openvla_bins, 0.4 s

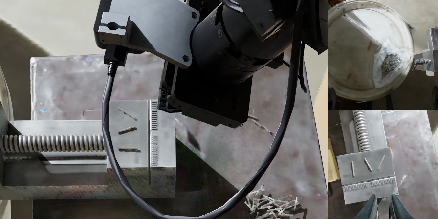R 6 -12 666, -43 35 83, 15 -88 45, 14. L -351 -59 478, 2 -2 100, 100 2 -2, 98. Camera 707, 1 -47 -88

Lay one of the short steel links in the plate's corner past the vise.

162 116 149 126 137 143 41 128 128 128 128 128 128 255
